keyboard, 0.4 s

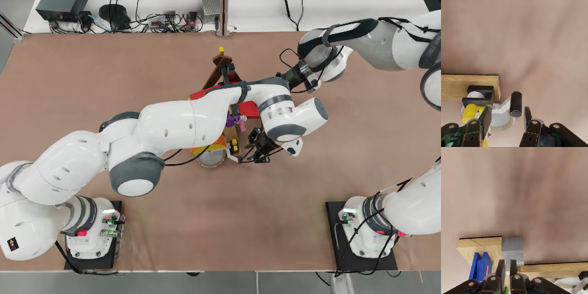R 212 844 571, -64 76 -11, 17 0 -99, 7. L 103 827 284, -47 88 -5, 21 6 -98, 42. Camera 934, -1 94 35, 100 1 0

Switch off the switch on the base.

L> r1
